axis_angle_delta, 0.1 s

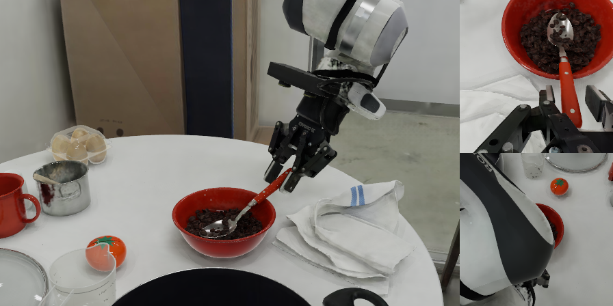R 572 -247 80, 24 56 -79, 92 -40 0, 36. Camera 210 422 485, 51 -75 -42, -82 -57 0

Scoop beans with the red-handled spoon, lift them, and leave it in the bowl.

position: -0.1 0.0 0.3; rotation: -0.55 0.83 0.04 0.5; gripper: 3.7
